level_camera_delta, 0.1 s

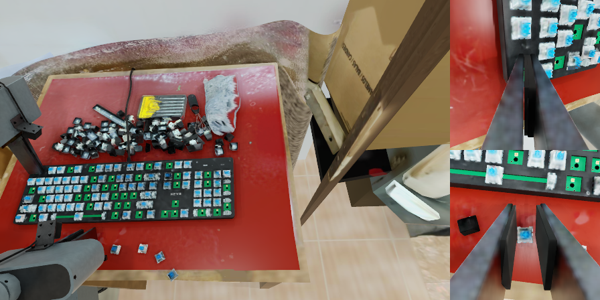R -295 476 95, -6 87 49, 99 0 12, 15. L -449 474 243, 0 90 -43, 0 -43 -90, 0. Camera 505, -7 87 49, 100 8 0

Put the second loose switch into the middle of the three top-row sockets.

R500501500500500500494
